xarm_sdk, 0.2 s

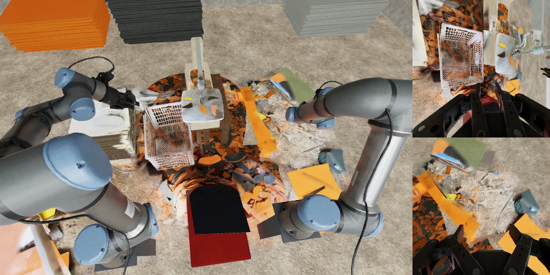R 582 -705 -53, 31 -23 -92, -64 -76 -2, 88. L 576 281 195, 22 -52 -83, 1 -85 53, 31. Camera -74 17 934, 50 -6 -86, -13 -99 0
right.set_servo_cartesian([582.0, -704.5, -53.3, -178.5, -22.4, -40.7])
right.set_gripper_position(850)
left.set_servo_cartesian([575.8, 281.4, 195.0, 147.3, -10.8, 7.3])
left.set_gripper_position(298)

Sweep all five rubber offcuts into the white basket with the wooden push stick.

right.set_servo_cartesian([519.1, -756.8, -179.2, -178.8, -21.1, -48.5])
left.set_servo_cartesian([575.8, 281.3, 194.9, 147.3, -10.9, 7.3])
left.set_gripper_position(299)
